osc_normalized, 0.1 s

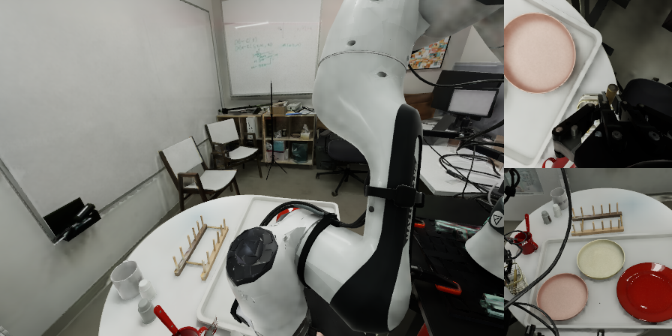R 420 259 142, -21 -13 -97, -50 87 0, 14. Camera 424 460 670, 30 -84 -44, -95 -30 -7

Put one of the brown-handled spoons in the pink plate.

[-0.001, -0.001, 0.120, 0.000, 0.000, 0.000, 1.00]
